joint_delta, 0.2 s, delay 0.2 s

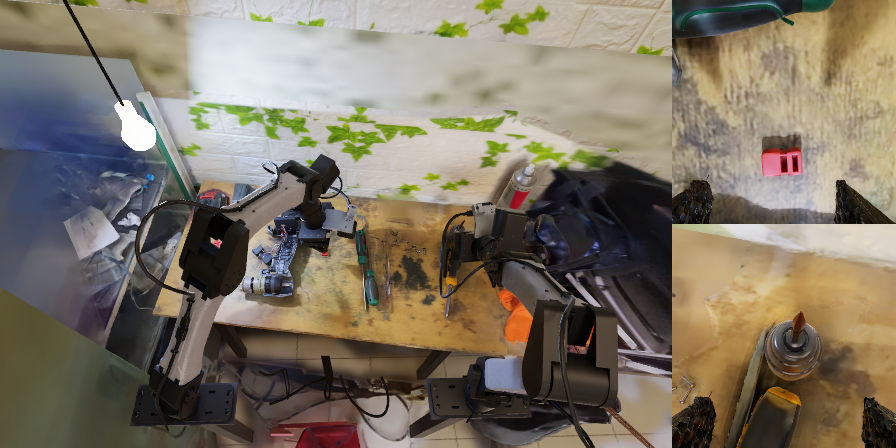R joints -9 78 35 -4 -10 -10, 350 -335 92, 69 7 -72, 9 -100 -1, 69. L joints -34 132 112 -63 13 65, 371 14 58, -5 -25 -97, -99 17 1, 58. Camera -140 7 938, 53 -2 -84, -2 -100 1

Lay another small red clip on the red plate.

R500500500500500500501 L499492410585495456499
